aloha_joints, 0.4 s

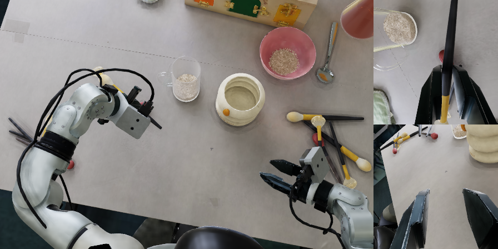R joints -16 -45 -1 -19 44 55 53, 245 -86 100, 24 89 -39, 78 -42 -46, 35. L joints -44 76 -34 11 2 -20 -65, 309 226 79, 28 -34 -90, -84 37 -40, 12. Camera 91 54 908, 24 6 -97, 25 -97 0
[-0.760, 1.324, -0.594, 0.191, 0.040, -0.341, -1.129, 0.15, -0.282, -0.787, -0.010, -0.339, 0.773, 0.952, 0.917, 0.43]

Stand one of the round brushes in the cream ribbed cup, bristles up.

[-0.546, 1.489, -0.534, -0.208, 0.078, -0.339, -0.900, 0.00, -0.649, -0.670, 0.038, -0.160, 0.950, 1.403, 0.767, 0.41]
